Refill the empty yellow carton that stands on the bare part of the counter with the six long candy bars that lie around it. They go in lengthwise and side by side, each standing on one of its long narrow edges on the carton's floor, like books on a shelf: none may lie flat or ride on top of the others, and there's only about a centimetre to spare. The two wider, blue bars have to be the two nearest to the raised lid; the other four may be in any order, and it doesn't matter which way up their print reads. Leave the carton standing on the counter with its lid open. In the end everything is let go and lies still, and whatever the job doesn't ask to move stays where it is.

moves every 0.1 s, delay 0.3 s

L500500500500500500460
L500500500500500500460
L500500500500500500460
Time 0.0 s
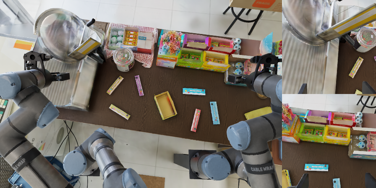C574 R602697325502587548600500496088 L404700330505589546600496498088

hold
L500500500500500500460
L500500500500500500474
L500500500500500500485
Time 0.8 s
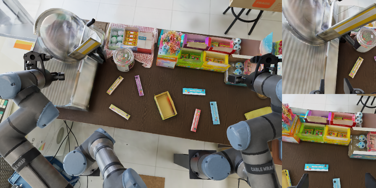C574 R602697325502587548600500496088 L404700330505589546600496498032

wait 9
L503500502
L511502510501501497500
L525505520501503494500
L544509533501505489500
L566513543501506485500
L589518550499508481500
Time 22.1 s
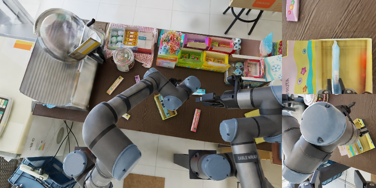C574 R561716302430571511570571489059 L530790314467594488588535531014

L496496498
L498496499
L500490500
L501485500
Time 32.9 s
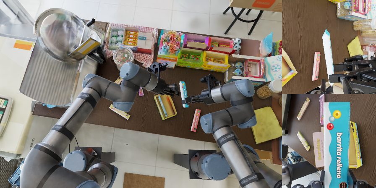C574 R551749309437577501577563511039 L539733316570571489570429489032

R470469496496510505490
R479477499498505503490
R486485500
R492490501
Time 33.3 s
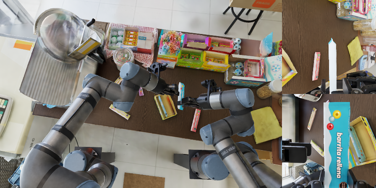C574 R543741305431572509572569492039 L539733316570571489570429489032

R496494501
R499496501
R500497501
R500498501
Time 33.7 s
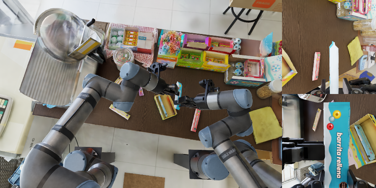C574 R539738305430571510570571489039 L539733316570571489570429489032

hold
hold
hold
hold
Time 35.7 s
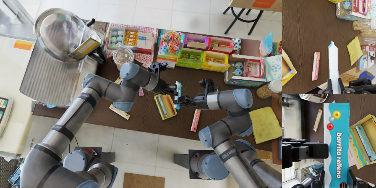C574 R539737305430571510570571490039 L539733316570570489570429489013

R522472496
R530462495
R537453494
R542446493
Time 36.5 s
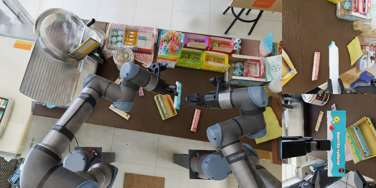C574 R549725304430571510570571490059 L539733316570570489570429489013

R513481496
R506490498
R503495499
R501497499
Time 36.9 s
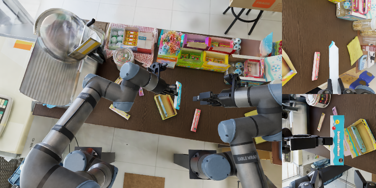C574 R558714302430571510570571490059 L539733316570570489570429489013

hold
hold
hold
hold
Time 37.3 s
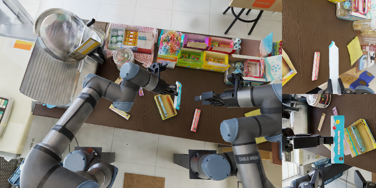C574 R559712302430571510570571490059 L539733316570570489570429489013

hold
L500504500499499503490
L501515501495497508490
L502531502491494517490
L503548502486490526490
L501564502484486536490
L498575500484483545490
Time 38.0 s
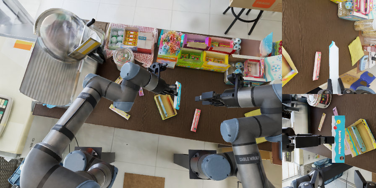C574 R559712302430571511570571490059 L539734316568572489572431491013

L495581499487481551490
L491580498491480555490
L489574499497481556490
L489564500502483554490
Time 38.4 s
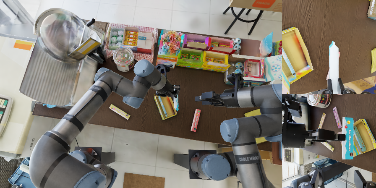C574 R559712302430571510570571490059 L539751316544589484590457510013

L490552501507486548490
L492540502509489540490
L495527502509493530490
L497517502507496519490
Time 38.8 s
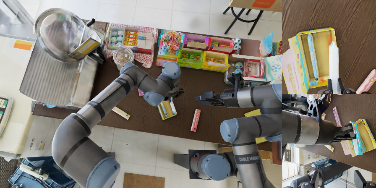C574 R559712302430571510570571490059 L537767316507599484597497524013

L499509501504498511490
L500505500502499505490
L500503500
hold
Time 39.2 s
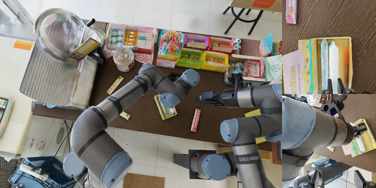C574 R559712302430571510570571490059 L535775316480598491592522531013

hold
hold
hold
hold
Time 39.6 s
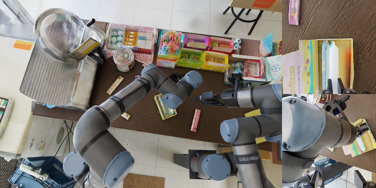C574 R559712302430571510570571490059 L535776317477597492592524532013

hold
L500505500
L500511500500500501490
L500517500
L499522499
L499522499499500502490
L498523499499500503490
L497524499499500504490
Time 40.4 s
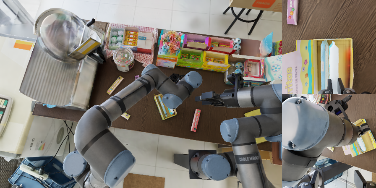C574 R559712302430571510570571490059 L535778317477597492591524532013

L495524498499500505490
L496519498499500504490
L495516498498500505490
L495513498498500505490
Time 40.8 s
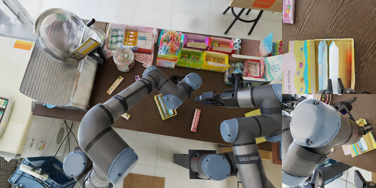C574 R559712302430571510570571490059 L535783316475596491591526532013

L491510496498500506490
L488507495498500505490
L484504494499500504490
L482502493
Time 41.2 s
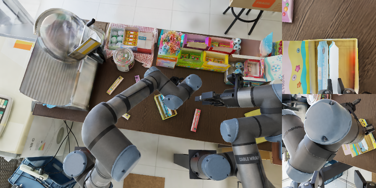C574 R559712302430571510570571490059 L534787316471595490590530532013

L484501494
L487499496
L492499498
L496499500
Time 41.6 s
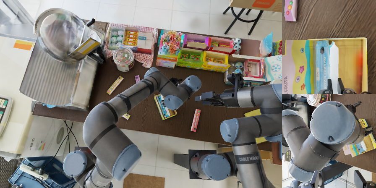C574 R559712302430571510570571490059 L531789314468594488589534531013

L501499502502499494490
L505499503504499489490
L506499503505500486490
L506500503505500486490
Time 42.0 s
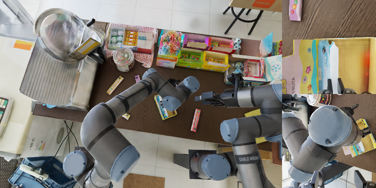C574 R559712302430571510570571490059 L529789314468594488589534531013

L504499502504500489514
L502499502503500493507
L500499501502500496507
L500499501501500498507
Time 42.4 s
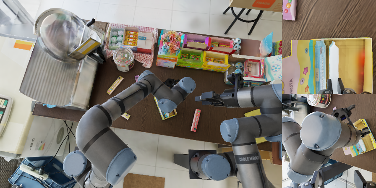C574 R559712302430571510570571490059 L530789314477597491591524532013

hold
hold
hold
hold
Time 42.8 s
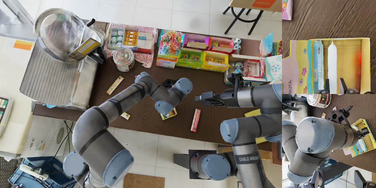C574 R559712302430571510570571490059 L531789314482598493593520532020

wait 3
L500493500
L500486500
L503464501501500499512
L505444502501500498512
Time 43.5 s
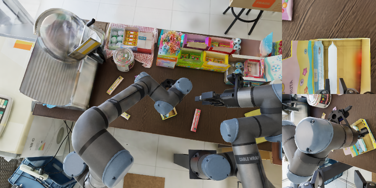C574 R559712302430571510570571490059 L530789314482598493593519533019

L509431503502501492512
L512423503504502486512
L514429503504506480500
L515437502504509475500
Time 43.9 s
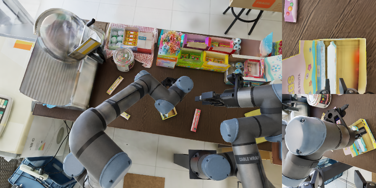C574 R559712302430571510570571490059 L531782315482598494593519533025

L515448501504511473500
L515456500503513472500
L515460499503514471500
L515463499503515471500
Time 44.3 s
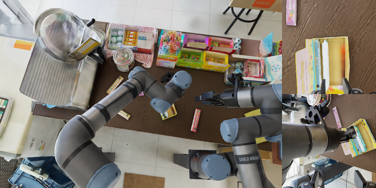C574 R559712302430571510570571490059 L534765316497600497596504529032

L514464499503515471500
L514464499503515471500
L514464499503515471500
L514464498503515471500
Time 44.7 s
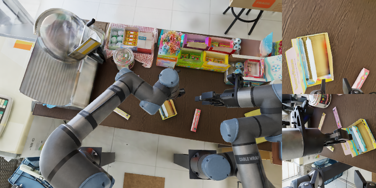C574 R559712302430571510570571490059 L538755315520598498596480518032

L514464498504515471500
L514464498504515471500
L514464498504515471500
L514464498503515471500
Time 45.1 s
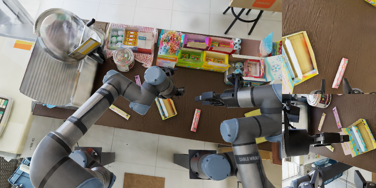C574 R559712302430571510570571490059 L541746315543590496590457506032

L511473499502511478500
L507481499502508485500
L504489500501504491500
L502495500501502495500
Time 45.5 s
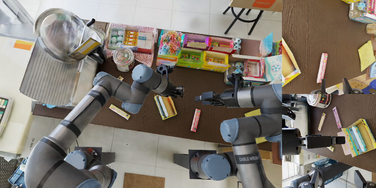C574 R559712302430571510570571490059 L545737315563578492577437494032

L501498500
hold
hold
R499508499498501498500
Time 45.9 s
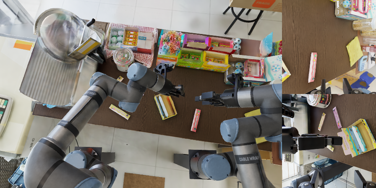C574 R559712302430571510570571490059 L546734315570571489570429490032

R497530493494501494500
R495562485489501487500
R495597474484502479500
R499628464481503471500
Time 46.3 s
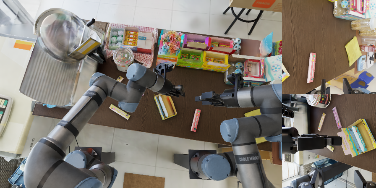C574 R559713302431571510570570489059 L546734315570570489569429489032

R501607469484502475500
R509620464486503470500
R519627462489504466500
R518602470493503472500
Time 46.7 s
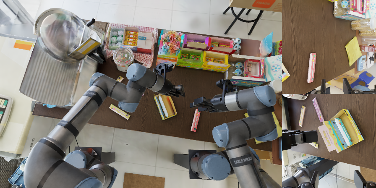C574 R558733297442581502580557480059 L546734315570570489570429489032

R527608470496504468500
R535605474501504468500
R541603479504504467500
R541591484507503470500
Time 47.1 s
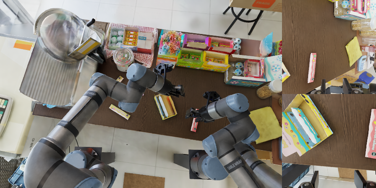C574 R561761288464593494590533473059 L546734315570571489570429490032

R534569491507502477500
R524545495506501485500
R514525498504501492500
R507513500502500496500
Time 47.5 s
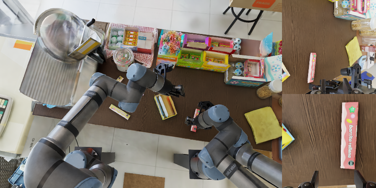C574 R569786282490599496595508470059 L546734315570571489570429489032

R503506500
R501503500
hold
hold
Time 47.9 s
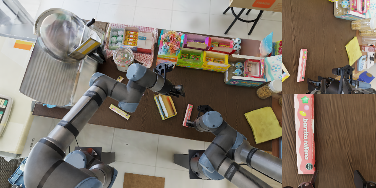C574 R574794281500600499595500469059 L546734315570570489570429489032

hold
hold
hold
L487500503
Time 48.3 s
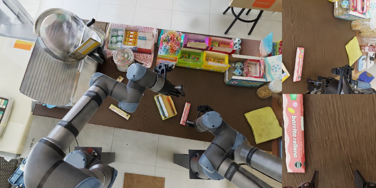C574 R574795281500600500595500470059 L546734315570570489570429489032

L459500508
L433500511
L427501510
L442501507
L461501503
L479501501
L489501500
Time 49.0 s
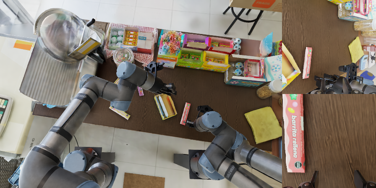C574 R574795281500600500595500470059 L532734317570571489570429489032

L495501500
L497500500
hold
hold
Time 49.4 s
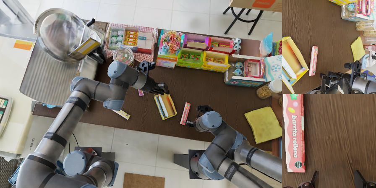C574 R574795281500600500595500470059 L527734318570570489570429489032

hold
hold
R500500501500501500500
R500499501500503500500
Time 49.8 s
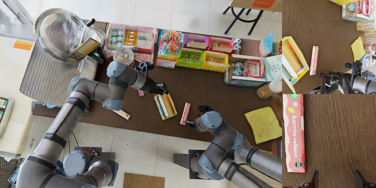C574 R574795281500600500595500470059 L526734318570570489570429489032

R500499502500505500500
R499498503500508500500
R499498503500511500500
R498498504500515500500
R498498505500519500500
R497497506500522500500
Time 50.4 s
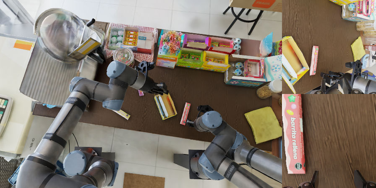C574 R574794282500600500594500466059 L526734318570570489570429490032

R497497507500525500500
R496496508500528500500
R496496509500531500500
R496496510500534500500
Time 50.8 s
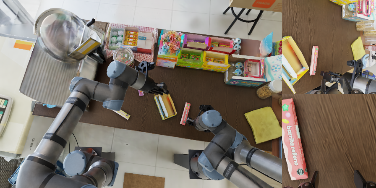C574 R574794283500600499587500450059 L526734318570570489570429489032

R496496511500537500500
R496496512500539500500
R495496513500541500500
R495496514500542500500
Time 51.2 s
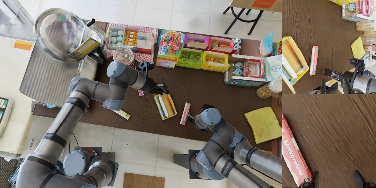C574 R573793285500600499573500432059 L526734318570570489570429489032

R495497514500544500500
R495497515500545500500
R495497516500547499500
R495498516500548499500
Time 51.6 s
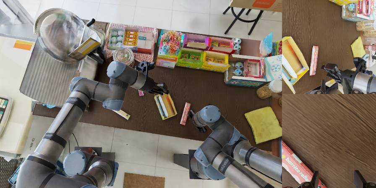C574 R572792288500600499543500410059 L526734318570570489570429489032

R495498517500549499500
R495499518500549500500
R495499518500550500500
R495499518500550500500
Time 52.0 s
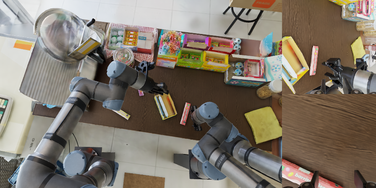C574 R571791292500600499510499400059 L526734318570570489570429489032

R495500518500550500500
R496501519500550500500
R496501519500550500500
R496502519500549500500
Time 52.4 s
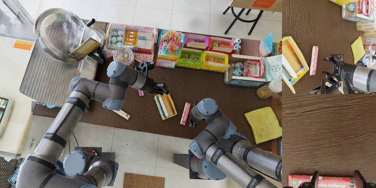C574 R570791296500600499468499405059 L526734318570570489570429489032

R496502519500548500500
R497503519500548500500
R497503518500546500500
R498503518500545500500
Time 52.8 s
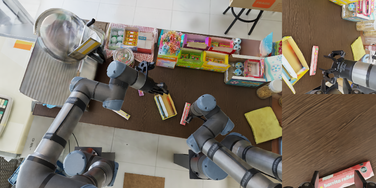C574 R569791300500600499433499426059 L526734318570570489570429489032

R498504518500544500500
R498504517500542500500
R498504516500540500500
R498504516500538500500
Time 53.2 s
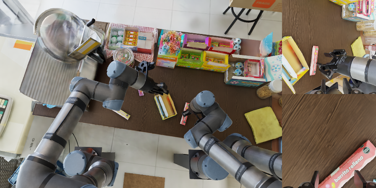C574 R568792305500600499409499458059 L526734318570570489570429489032

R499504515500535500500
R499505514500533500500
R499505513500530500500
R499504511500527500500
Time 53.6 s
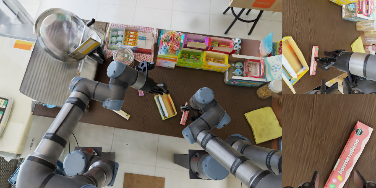C574 R568793309500600500400500490059 L526734318570570489570429489032

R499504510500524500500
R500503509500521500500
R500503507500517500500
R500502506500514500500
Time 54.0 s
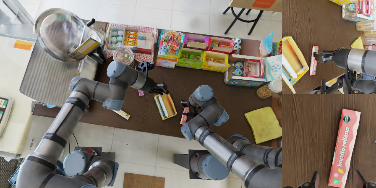C574 R568794312500600500402500519059 L526734318570570489570429489032

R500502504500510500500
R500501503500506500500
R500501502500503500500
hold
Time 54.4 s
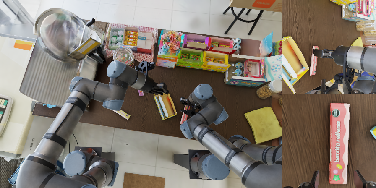C574 R568794314500600500405500531059 L526734318570570489570429489032

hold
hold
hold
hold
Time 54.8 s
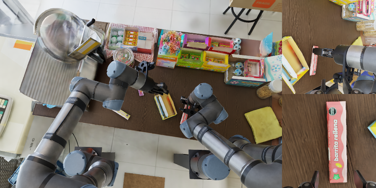C574 R568794314500600500406500535059 L526734318570570489570429489032

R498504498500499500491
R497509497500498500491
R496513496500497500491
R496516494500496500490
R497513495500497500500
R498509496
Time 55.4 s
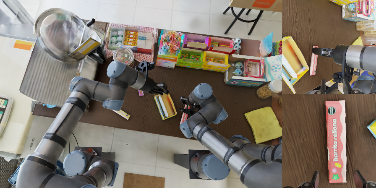C574 R567795314499600500406499535056 L526734318570570489570429489032

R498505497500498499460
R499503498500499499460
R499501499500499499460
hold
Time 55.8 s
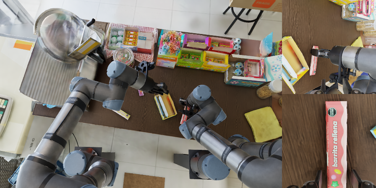C574 R567798313499600500405499533050 L526734318570570489570429489032

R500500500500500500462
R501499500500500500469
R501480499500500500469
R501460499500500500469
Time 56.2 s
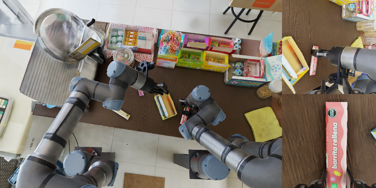C574 R566799313500600500405500532032 L526734318570570489570429489032

R499442500498504501490
R496430500497508501490
R493434499494515502490
R491441497492521502490
